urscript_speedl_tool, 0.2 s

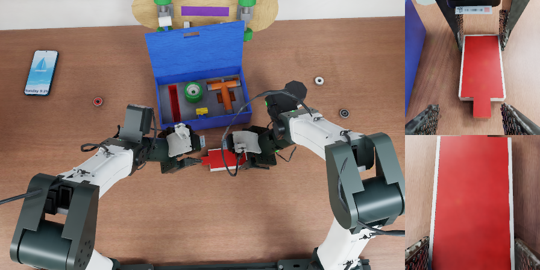R 95 876 282, -57 82 -7, -12 0 99, 57. L -27 818 277, 80 58 15, 14 5 -99, 51. Camera 891, -1 93 37, 100 1 0

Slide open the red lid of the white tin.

speedl(in_tool([0.003, 0.005, -0.004, -0.02, 0.01, -0.01]), a=5) # right
rq_move(210) # right
speedl(in_tool([0.001, -0.001, -0.002, 0.01, -0.01, 0.00]), a=5) # left
rq_move(113) # left
